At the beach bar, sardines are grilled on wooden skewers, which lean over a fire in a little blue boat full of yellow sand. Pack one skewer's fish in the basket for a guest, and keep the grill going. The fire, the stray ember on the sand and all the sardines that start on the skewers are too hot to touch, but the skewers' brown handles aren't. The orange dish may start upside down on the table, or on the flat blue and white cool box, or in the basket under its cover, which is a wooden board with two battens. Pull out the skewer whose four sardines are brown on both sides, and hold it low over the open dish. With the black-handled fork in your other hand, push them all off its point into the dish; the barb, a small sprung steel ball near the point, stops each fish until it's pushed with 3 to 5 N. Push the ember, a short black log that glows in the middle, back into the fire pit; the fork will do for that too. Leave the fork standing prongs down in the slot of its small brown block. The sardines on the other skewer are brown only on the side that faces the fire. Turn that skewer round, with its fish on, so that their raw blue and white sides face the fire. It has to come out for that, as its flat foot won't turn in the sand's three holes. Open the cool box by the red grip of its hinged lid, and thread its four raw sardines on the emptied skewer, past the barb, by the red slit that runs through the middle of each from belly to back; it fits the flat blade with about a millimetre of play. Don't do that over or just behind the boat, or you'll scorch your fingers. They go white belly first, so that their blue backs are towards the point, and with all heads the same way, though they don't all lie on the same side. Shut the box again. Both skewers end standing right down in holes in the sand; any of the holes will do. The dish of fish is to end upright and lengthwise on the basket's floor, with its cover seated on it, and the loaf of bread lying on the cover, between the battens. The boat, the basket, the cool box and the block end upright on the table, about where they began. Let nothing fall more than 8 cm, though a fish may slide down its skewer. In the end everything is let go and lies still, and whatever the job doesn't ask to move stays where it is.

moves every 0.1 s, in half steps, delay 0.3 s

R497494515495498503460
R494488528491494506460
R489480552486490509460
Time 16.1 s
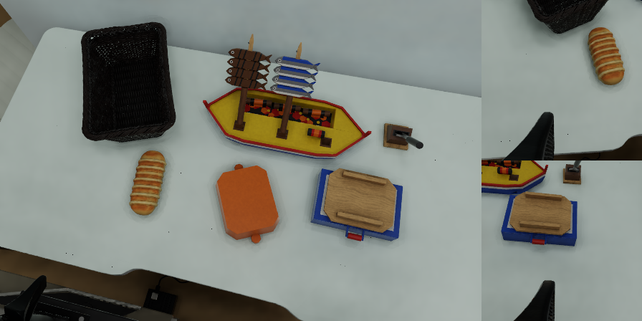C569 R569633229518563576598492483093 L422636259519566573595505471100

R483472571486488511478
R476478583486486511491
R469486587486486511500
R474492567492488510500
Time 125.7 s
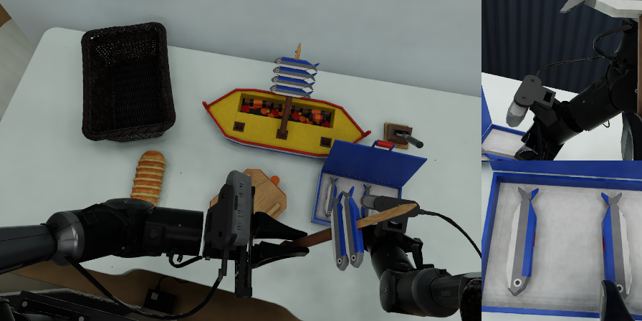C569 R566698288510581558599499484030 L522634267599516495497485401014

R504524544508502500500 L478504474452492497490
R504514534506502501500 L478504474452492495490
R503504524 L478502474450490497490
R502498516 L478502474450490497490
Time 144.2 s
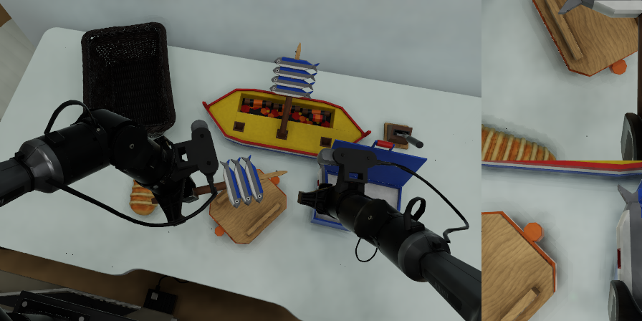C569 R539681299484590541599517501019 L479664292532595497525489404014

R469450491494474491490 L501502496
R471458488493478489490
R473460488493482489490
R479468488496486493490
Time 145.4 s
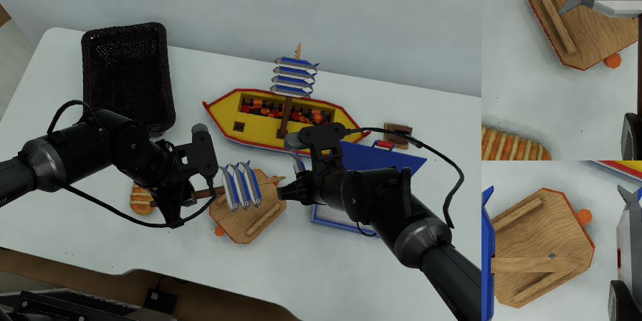C569 R528668298483594531597510523019 L479664291531595495524487404014

R492486494
R494488493
R494488493
R493488495
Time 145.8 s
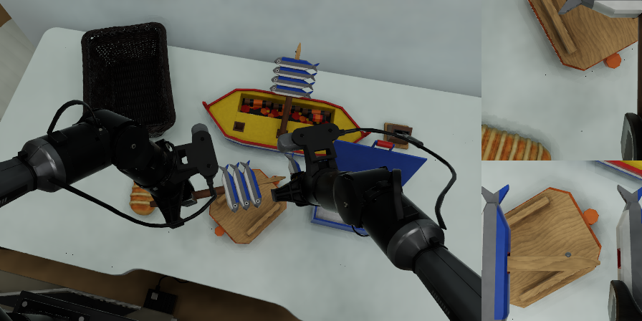C569 R527668298484594531597509524019 L479664291531595495525487404014

R495490495
R497494497
hold
hold
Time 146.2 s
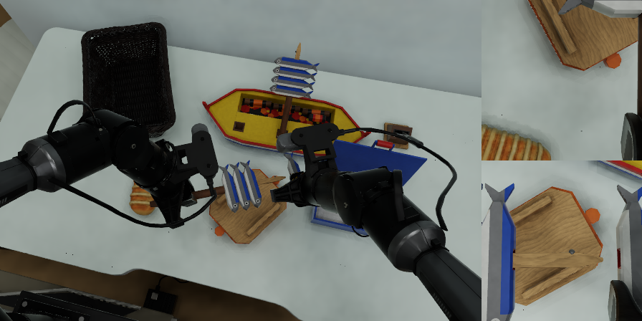C569 R526666297483594530597509524019 L479664291531595495525487404014

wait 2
R496500501
R490496500502500502490
R485496499
R484498500
R486500501
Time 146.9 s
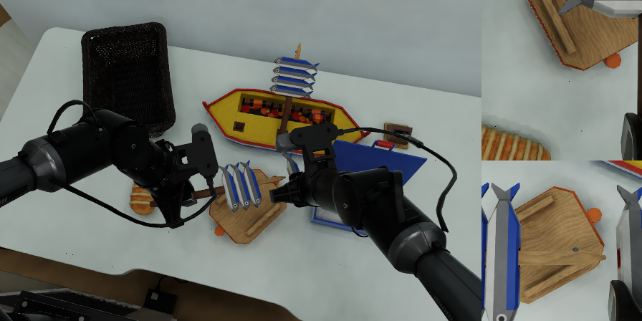C569 R525666297483594530596510524019 L479664291531595495525487404014

R490500502
R495500505
R497500507
R499498506
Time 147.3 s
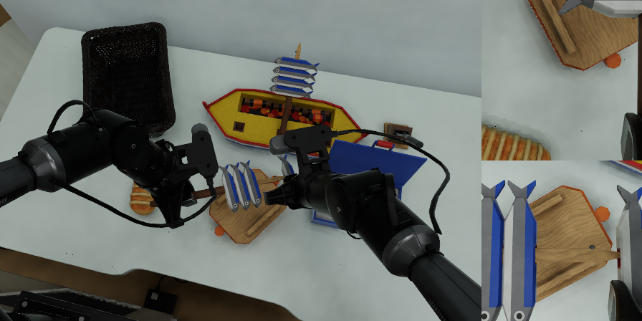C569 R523666296483594530596510525019 L479664291531595495525487404014

R499498506
R499500506
R499500506
R499500504
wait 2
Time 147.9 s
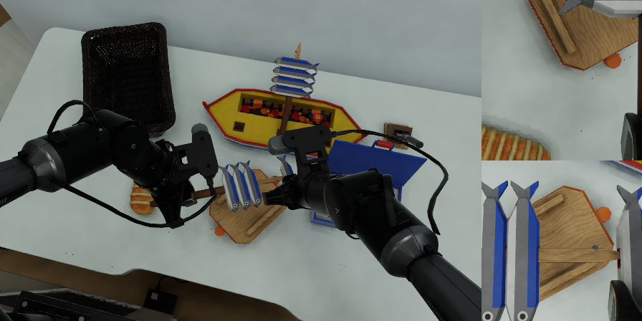C569 R523666296483594531596510525019 L479664291531595495525487404014

hold
R490500500
R479498499
R468498495
R461496492
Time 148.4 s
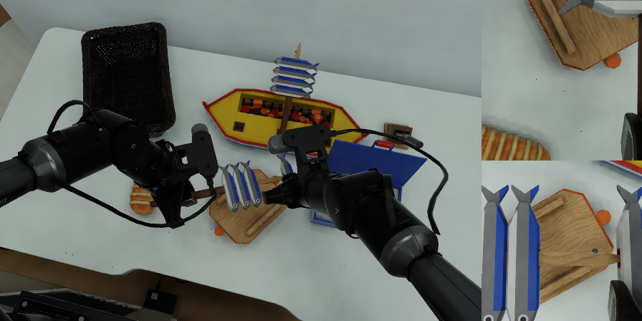C569 R523666296483593531596510524019 L479664291531595495525487404014

R463496492
R474498496
R472496494498496500490
R468494493
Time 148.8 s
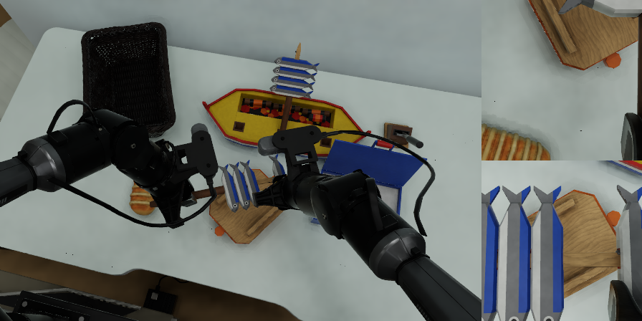C569 R519665295484593532597509523019 L478665291530595495525487404014

R463492492
R459492493
R457490493501494504490 L505498503
R468492495
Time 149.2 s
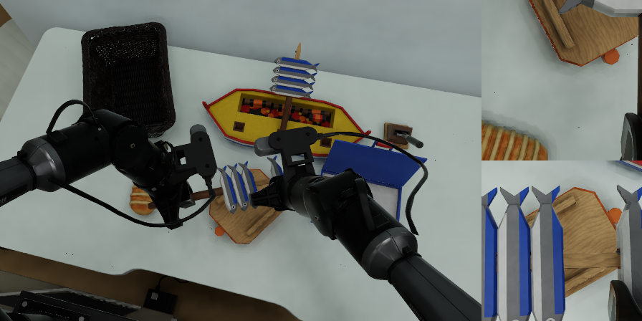C569 R517666295485594530597508523019 L478665290530595494525486404014

R477494497
R487498497
R494500499
hold
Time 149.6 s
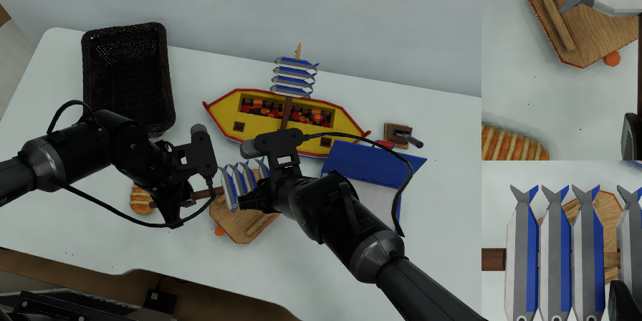C569 R512665294483593531596509526019 L478665291531595495525487404014

hold
hold
hold
hold
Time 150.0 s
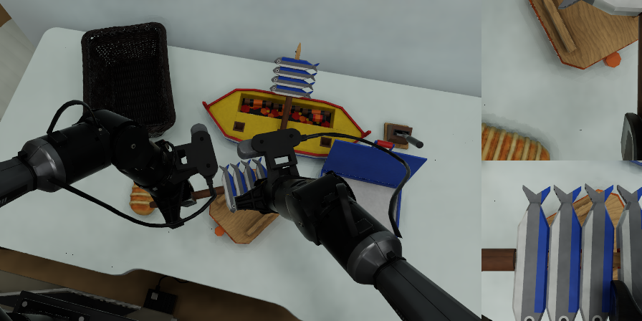C569 R512665294483594531596510525019 L478665291531595495525487404013

hold
R502500502500500500514
R509500502500502500506
R512484491
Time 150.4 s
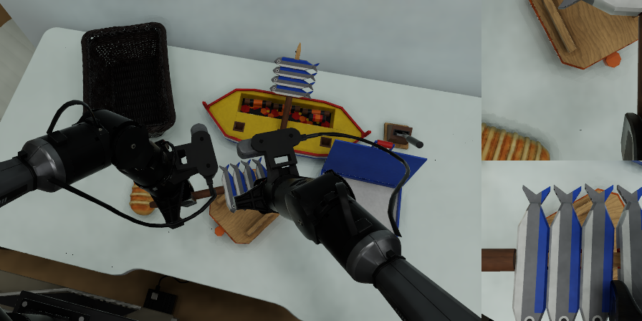C569 R512665294483594530596509525021 L478665291530595495525487404013

R512468479
R517456467
R521454458
R537478471496492493506
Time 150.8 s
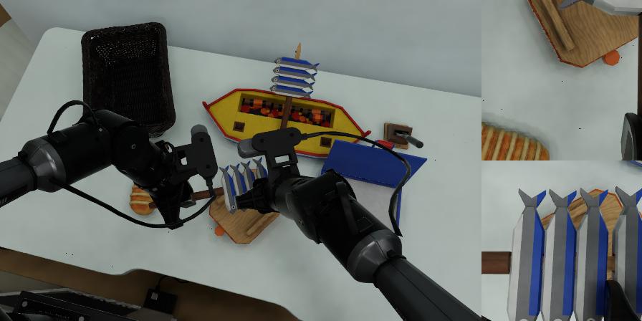C569 R512662294483593532596509526025 L478665290530595494525487404014

R548498487497484486506
R564514504499474478500 L506504517505492495490
R579518515500470473500 L511508532508482490490
R584520520500466471500 L518514553513470485490
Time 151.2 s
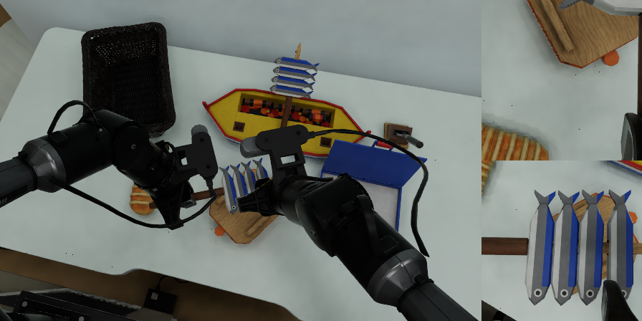C569 R515656292483593533595507531030 L478665290531595495525487404014

R585522524500464471500 L519520565514462482490
R586522526502462471500 L519522576516458480490
R586520526502462471500 L520522580518456480490
R584520526502462471500 L521522583520456479490
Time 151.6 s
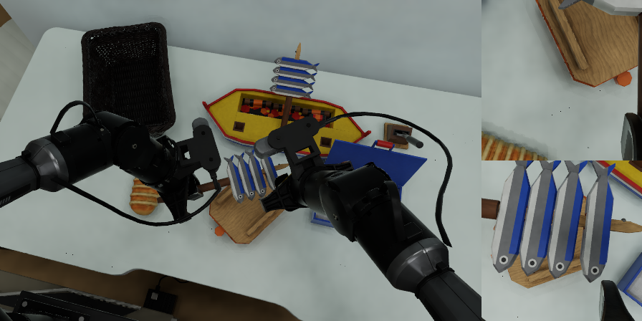C569 R524657296488594533589495546030 L482666297537593504534491406014

R584518528502462471500 L521522585520456481490
R584518528502462471500 L520522588522456481490
R584518528504462470500 L520520590522456481490
R584518528504462470500 L523518591525456482490
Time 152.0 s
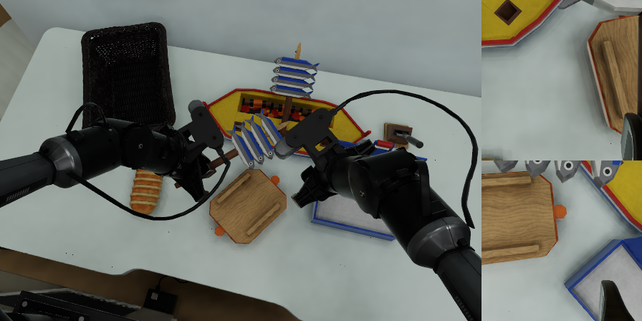C569 R536659302493594534575482563030 L487670309545586523553495415014

R583518530504464470500 L525516591527458482490
R560512521502476481500 L520506563520470487490
R560512521502474481500 L521502565522472487490
R567512524503472479500 L525504572526468486490
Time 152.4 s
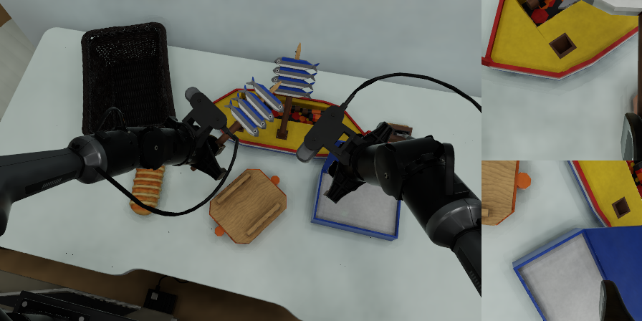C569 R548661308500593536556470577030 L490675323544578544572500430014

R555512516502478483500 L519502557522476489490
R559512517504476481500 L518502562524474488490
R565514522503472479500 L520502571527470486490
R569514525503472479500 L525504583533466482490
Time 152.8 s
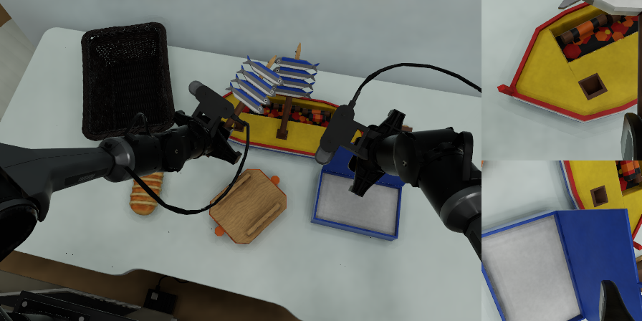C569 R556662312503592539541463584030 L494678333540570559582502442014

R566512522503474479500 L525504584535464482490
R545510510501484485500 L524502581537464481490
R527508502500492492500 L521498575535468482490
R518506496 L514492554527476486490
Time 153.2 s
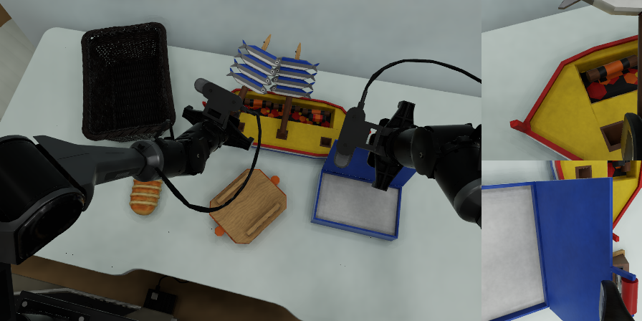C569 R564664317506590542524458587030 L497681345533558574590504457014

R515506495 L510492545524480486490
R515506493 L511492539524482488490
R515506493 L512492536522484489490
R513506493 L508492527518488490490
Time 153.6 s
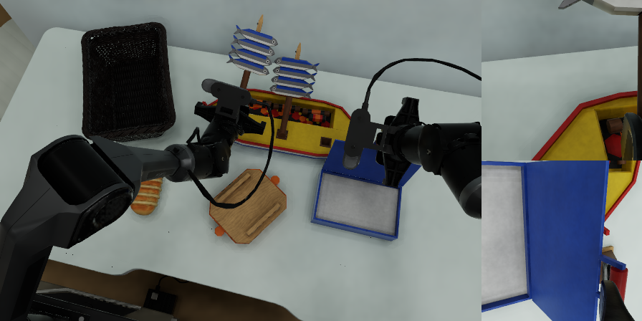C569 R566664318506590544519456588030 L500684354524544586596503471014

R507506494 L506494517513492493490
R503506493 L502496510509496494490
R501506494 L503500505509498496490
R501504496 L503500505509498496490
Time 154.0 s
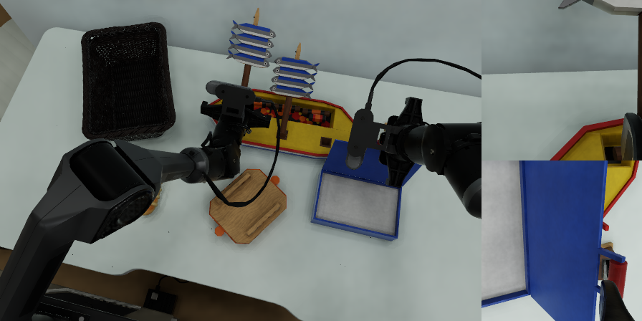C569 R567664318507590544519456588030 L501686359519536591598502478014

L505500505509498496490
L507498505507500496490
L509490504507500496490
L507484505507502496490
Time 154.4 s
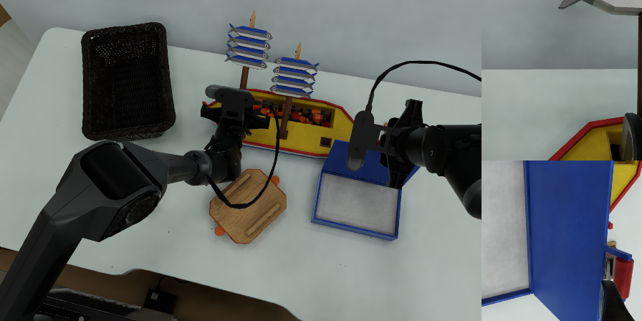C569 R568664317507590543519457588030 L501689359517535592598501481014

L508482506508502498490
L507482505508502498490
L507482505508502498490
L505482505506502499490
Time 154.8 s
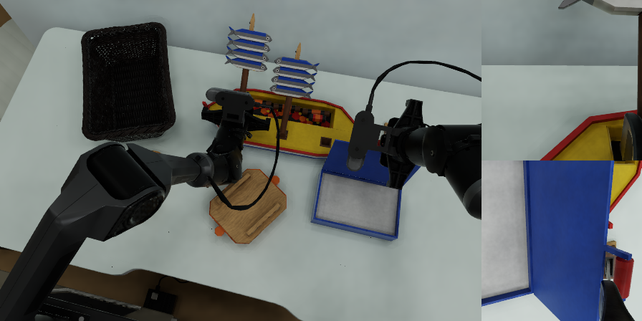C569 R568664317507590543519457588030 L501690359517535592598501481014

L505486503
L505490503
L503490503
L502492502
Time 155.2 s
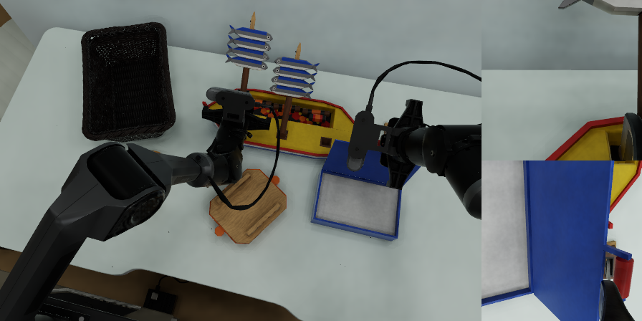C569 R568664317507590543519457588030 L501689359518533593598501481014

L500494500
L500496500
L500496500
hold
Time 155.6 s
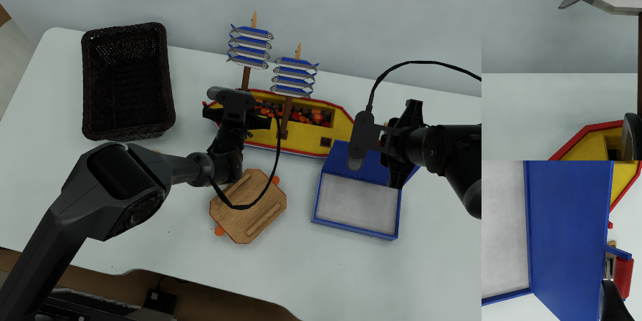C569 R568664317507590543519457588030 L502689359518532593598501480014

hold
hold
hold
hold
hold
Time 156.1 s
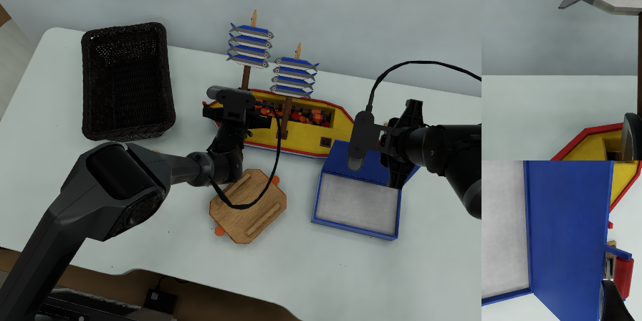C569 R568664317507590543519457588030 L502688359518532593598500481014

L499510494
L497520486
L497528478
L494538475
L493546471
L491546471
L492542473
L494530481
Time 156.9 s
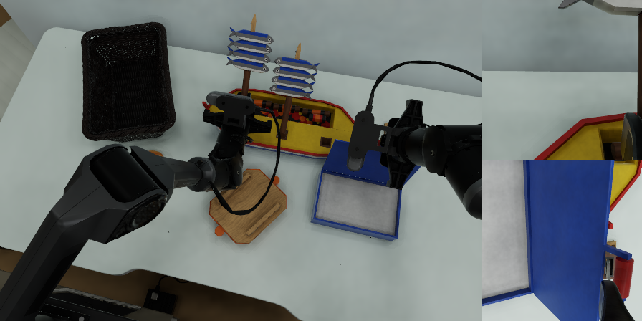C569 R568664317507590543519457588030 L502690356519531593598500481014

L493526485
L495526485
L494530483
L494532481
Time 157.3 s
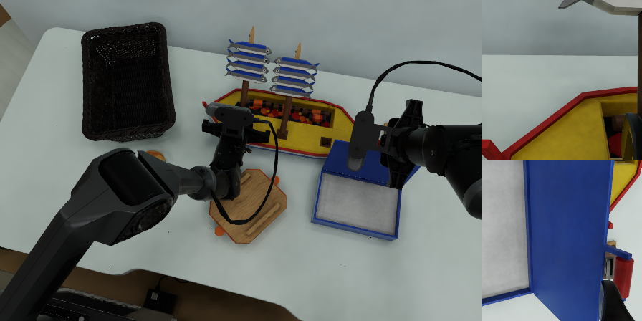C569 R568664317507590543519457588030 L501693353518531593598500481014

L493534479
L495534479495502503490
L496534480493502504490
L498534480493502506490
